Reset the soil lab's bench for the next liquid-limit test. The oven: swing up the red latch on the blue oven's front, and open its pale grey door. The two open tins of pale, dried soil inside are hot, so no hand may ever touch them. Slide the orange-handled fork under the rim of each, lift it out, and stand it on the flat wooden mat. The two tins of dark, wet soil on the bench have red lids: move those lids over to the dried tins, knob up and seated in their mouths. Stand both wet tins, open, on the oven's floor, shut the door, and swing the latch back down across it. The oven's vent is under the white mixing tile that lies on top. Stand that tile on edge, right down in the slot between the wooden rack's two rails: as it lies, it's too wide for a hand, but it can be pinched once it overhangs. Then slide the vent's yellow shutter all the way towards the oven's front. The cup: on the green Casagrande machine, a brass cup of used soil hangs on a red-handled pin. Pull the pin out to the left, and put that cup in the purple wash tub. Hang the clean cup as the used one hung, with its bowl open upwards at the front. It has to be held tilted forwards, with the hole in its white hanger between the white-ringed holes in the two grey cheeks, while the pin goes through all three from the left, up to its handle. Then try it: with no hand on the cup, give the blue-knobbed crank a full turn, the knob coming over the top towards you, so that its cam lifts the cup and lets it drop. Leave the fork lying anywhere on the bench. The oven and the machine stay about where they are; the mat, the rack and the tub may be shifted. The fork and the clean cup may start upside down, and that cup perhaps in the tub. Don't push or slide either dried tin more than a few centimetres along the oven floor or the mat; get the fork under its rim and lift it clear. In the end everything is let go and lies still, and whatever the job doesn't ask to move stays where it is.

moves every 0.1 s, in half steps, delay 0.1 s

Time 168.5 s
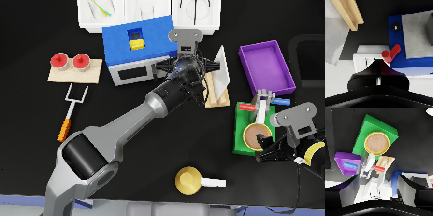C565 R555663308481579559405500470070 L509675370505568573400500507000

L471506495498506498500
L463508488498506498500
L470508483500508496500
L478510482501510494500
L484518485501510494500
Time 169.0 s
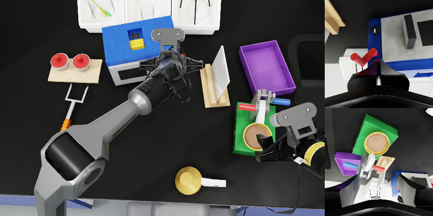C565 R555663308481579559405500470070 L497677371502571571400498505000

L491524487502510496500
L501522490501508494500
L507518491501508494500
L517510492501508494500
L521506494501508494500
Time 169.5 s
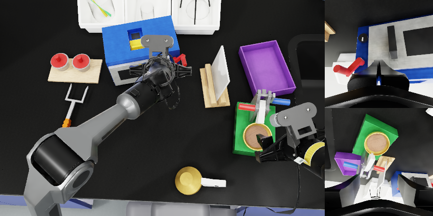C565 R555663308481579559405500470070 L491681369502571571400497506000

L525502493501508494500
L525502493501508494500
L525502493501508494500
L525502493501508494500
L519502494502506496500
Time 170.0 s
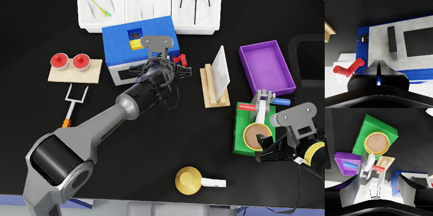C565 R555663308481579559405500470070 L491681369504570571400498507000

L514502497
L510500495
L510500495
L508500495
L504500498
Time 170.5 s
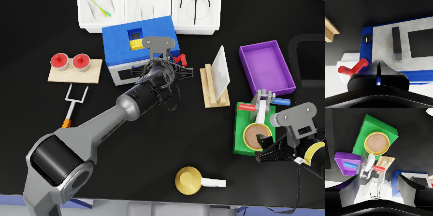C565 R555663308481579559405500470070 L493681369506570571400500509000

hold
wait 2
L510498483
L520496464
L546492453
L563490449
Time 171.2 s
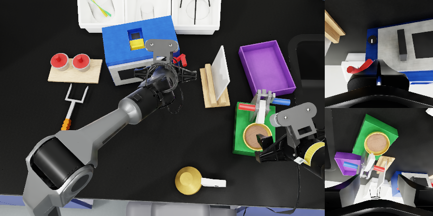C565 R555663308481579559405500470070 L496680366507570571400500510000

L584488473
L600490500
L571500529
L536508541496496502500
L505510548496496504500
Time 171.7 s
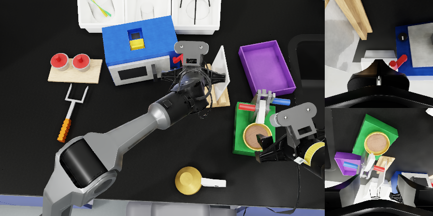C565 R555663308481579559405500470070 L514678363508569572401501510000

L489506551
L480502544
L481500534
L486496522
L489496513
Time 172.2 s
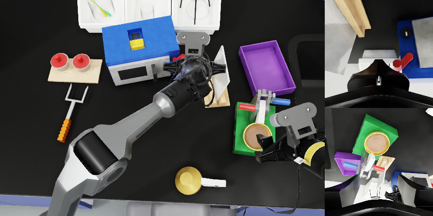C565 R555663308481579559405500470070 L514680371507569572400500509000

L493496507
L493496507
L493496507
L493496507
L494496505
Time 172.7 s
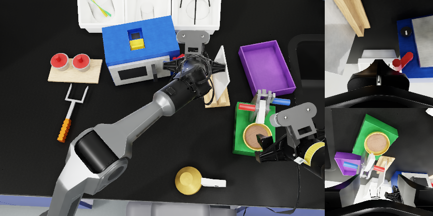C565 R555663308481579559405500470070 L514680371506570571400500509000

L494498503
L496498502
hold
hold
hold
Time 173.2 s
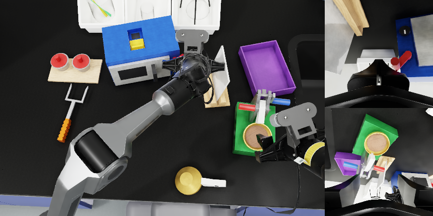C565 R555663308481579559405500470070 L513679372506570571400499509000

hold
L492500499
L484502498
L469500495
L459492494
L453486495500500498500
L445486495
L443494496
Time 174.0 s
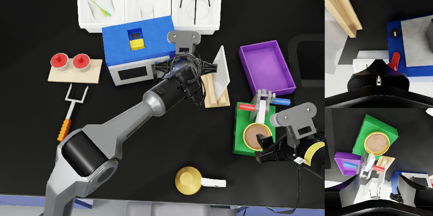C565 R555663308481579559405500470070 L507679370506571570400500509000

L447498493
L455510492
L457518494
L461526496
L465530495500500502500
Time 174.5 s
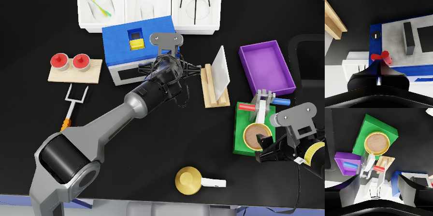C565 R555663308481579559405500470070 L497679369506571570400499508000

L478522498
L492514497
L491496471498502502500
L486478443496504502500
L475480432490518505500
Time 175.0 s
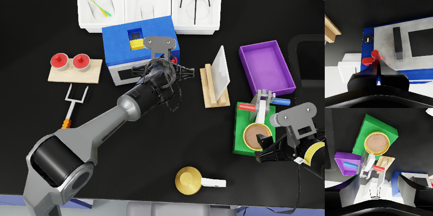C565 R555663308481579559405500470070 L493680367505571571400499509000

L473492430482530506500
L473506434481542506500
L476508440482544504500
L478508444482544502500
L481508448482542502500
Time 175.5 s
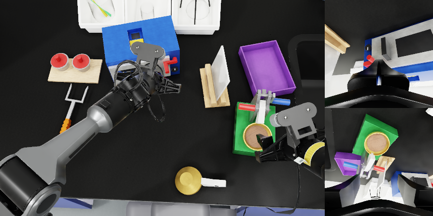C565 R555663308481579559405500470070 L485675354516578561405497530000

L492512465488530499500
L502518480492516499500
L509520491494504497500
L512520495495500494500
L510518497495498494500
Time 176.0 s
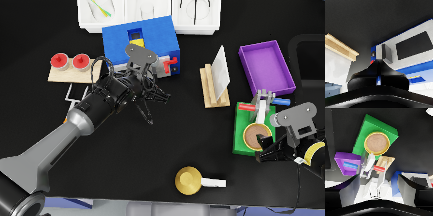C565 R555663308481579559405500470070 L482674349524581554411496545000

L512518497495498494500
L512514501497500494500
L510510501
L506510501
L502508502
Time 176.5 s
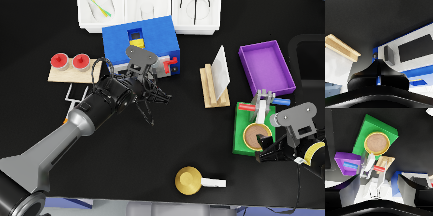C565 R555663308481579559405500470070 L483675349525581553410499544000

L500504502
hold
hold
hold
R458520486483504512516 L474488525515498505540
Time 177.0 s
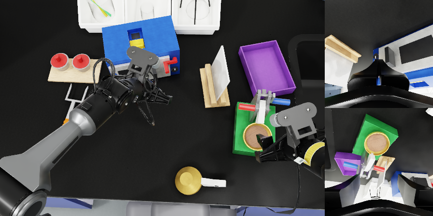C565 R555663308481579559405500470070 L483676349526581552411499545000

R417538472468508521516 L449478549529498509540
R380558450450518525509 L409454578556504516534
R369568433440524522500 L381430596577510522514
R372572410439532512500 L377406575595530529500
R383572395442534504500 L402406544592546531500
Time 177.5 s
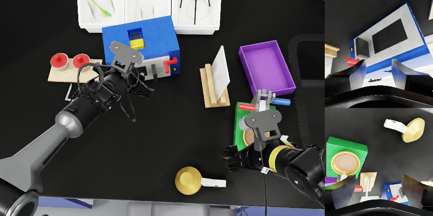C565 R535672300473588538404479480085 L468672361521566573413478544043

R430546427462526498500 L437420516575542527500
R441548430469522489500 L470440465567556527500
R436556424470516483500 L484454423566568532500
R427574419472510477500 L513492372545582524500
R430582429475506472500 L542526341522590518500
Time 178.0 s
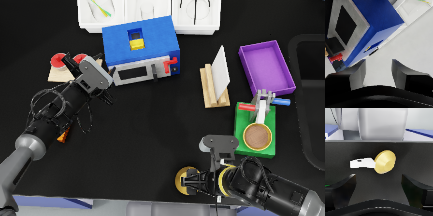C565 R515683283478596517403478501085 L454662358542532585441438552043

R462586458482502466500 L549542348499576508500
R488588481488502463500 L541546369488558503500
R509574513497500472500 L523528425488530497500
R516558535506500481500 L509514471491510493500
R517532549511500491500 L500502500493498491500
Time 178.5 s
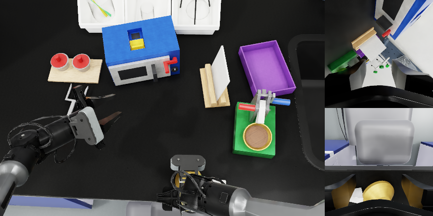C565 R505702277496600507400496505085 L461668331574535558478432569043

R522516554513500493500 L497500508493492491500
R526502556513500493500 L495500511493492491500
R526496556515500490500 L495500513493492491500
R525492552513500491500 L495500511493492493500
R523488548513500493500 L495502509495494494500
